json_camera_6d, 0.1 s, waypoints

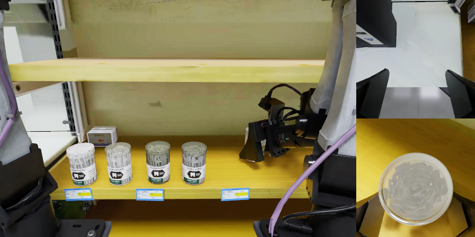R 220 93 601, -54 12 83, 82 -14 55, 87. L -499 -64 437, 1 29 96, 100 -1 -1, 87. Camera 298, -1 -95 -30
{"right": {"position": [0.220, 0.093, 0.601], "rotation": [-0.184, -0.982, 0.027, 0.821, -0.139, 0.554], "gripper": 0.087}, "left": {"position": [-0.499, -0.064, 0.437], "rotation": [-0.007, -0.958, 0.288, 1.000, -0.009, -0.006], "gripper": 0.087}}

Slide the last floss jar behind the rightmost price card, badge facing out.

{"right": {"position": [0.219, 0.088, 0.604], "rotation": [-0.199, -0.980, -0.007, 0.822, -0.171, 0.544], "gripper": 0.087}, "left": {"position": [-0.499, -0.065, 0.437], "rotation": [-0.007, -0.958, 0.287, 1.000, -0.009, -0.006], "gripper": 0.087}}
